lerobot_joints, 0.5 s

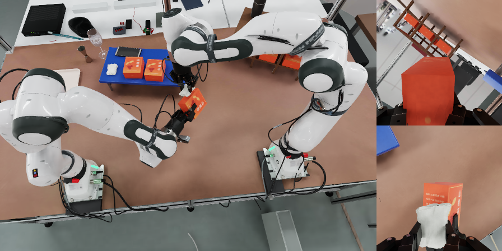R joints 39 8 20 -103 5 100 92, 261 -44 313, -21 -10 -97, -53 -83 20, 37. L joints -81 16 -7 -141 129 108 -20, 220 -58 228, 78 -62 -7, 45 64 -63, 50. Camera -320 -10 1136, 43 -3 -90, -10 -99 -2
{"right_j1.pos": 39.3, "right_j2.pos": 8.3, "right_j3.pos": 19.8, "right_j4.pos": -103.1, "right_j5.pos": 4.8, "right_j6.pos": 100.5, "right_j7.pos": 92.1, "right_grip.pos": 42, "left_j1.pos": -80.5, "left_j2.pos": 15.5, "left_j3.pos": -6.7, "left_j4.pos": -140.5, "left_j5.pos": 128.7, "left_j6.pos": 107.9, "left_j7.pos": -19.6, "left_grip.pos": 56}

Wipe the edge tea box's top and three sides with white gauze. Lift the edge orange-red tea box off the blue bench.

{"right_j1.pos": 43.0, "right_j2.pos": 16.0, "right_j3.pos": 21.3, "right_j4.pos": -96.0, "right_j5.pos": 1.0, "right_j6.pos": 86.8, "right_j7.pos": 96.6, "right_grip.pos": 0, "left_j1.pos": -81.6, "left_j2.pos": 20.8, "left_j3.pos": -7.9, "left_j4.pos": -132.0, "left_j5.pos": 121.5, "left_j6.pos": 112.5, "left_j7.pos": -1.5, "left_grip.pos": 12}
